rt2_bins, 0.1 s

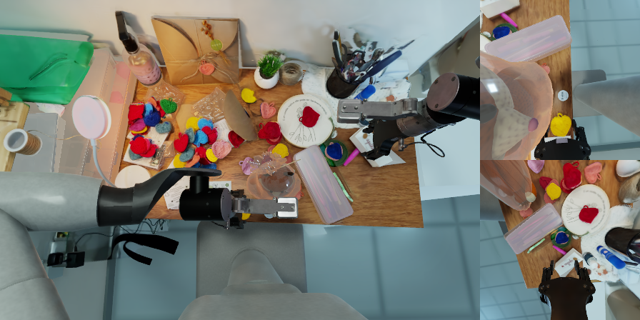R 371 -283 114, 2 14 -99, 98 -19 0, 54. L 226 29 14, -1 -26 -96, -100 5 0, 59. Camera 193 29 756, 22 0 -98, -4 -100 -1

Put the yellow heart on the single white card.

0 128 128 128 128 128 128 62 128 128 128 128 128 128 67
